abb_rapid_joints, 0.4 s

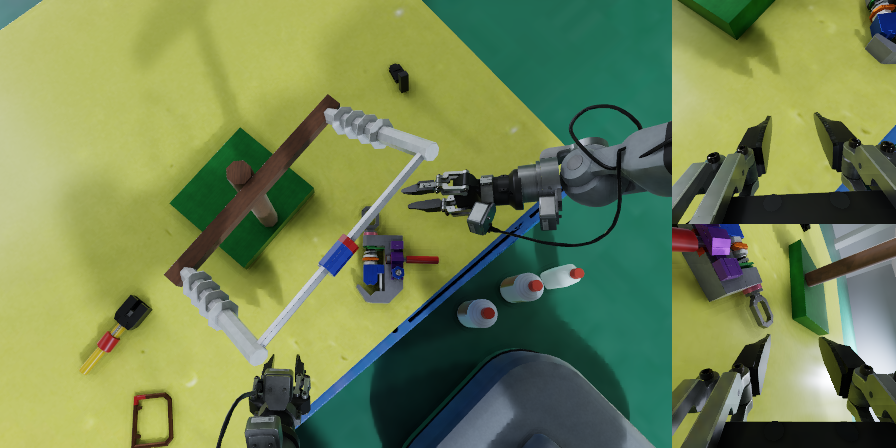R joints -151 -39 60 91 9 17 34, 535 -154 82, 63 68 -38, 50 2 86, 47. L joints -24 -23 89 -110 -80 23 -4, 473 199 77, 42 -37 -83, -65 -76 0, 38. Camera 463 91 957, 14 -13 -98, -67 -74 0
T_ROB_R: MoveAbsJ [-150.9,-38.8,59.7,90.6,9.4,16.8,34.0], vmax, fine, tool0;
T_ROB_R: g_MoveTo 46.6;
T_ROB_L: MoveAbsJ [-24.2,-22.7,89.0,-109.5,-80.2,23.2,-4.2], vmax, fine, tool0;
T_ROB_L: g_MoveTo 38.0;

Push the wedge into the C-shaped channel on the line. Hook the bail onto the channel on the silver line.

T_ROB_R: MoveAbsJ [-151.2,-37.9,60.3,94.0,20.8,13.5,34.4], vmax, fine, tool0;
T_ROB_R: g_MoveTo 47.2;
T_ROB_L: MoveAbsJ [-26.2,-18.3,89.9,-103.7,-76.2,23.8,4.9], vmax, fine, tool0;
T_ROB_L: g_MoveTo 38.3;
